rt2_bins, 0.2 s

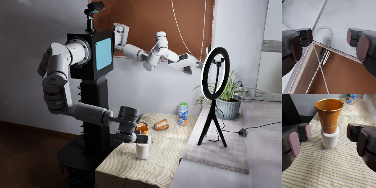R 443 -318 145, -15 85 -51, 99 15 -4, 101. L 623 392 372, 36 82 -44, -91 21 -36, 102. Camera 935 -1682 943, -32 88 -34, 94 34 0

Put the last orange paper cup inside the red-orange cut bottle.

0 128 127 128 128 128 128 0 128 128 128 128 128 128 2
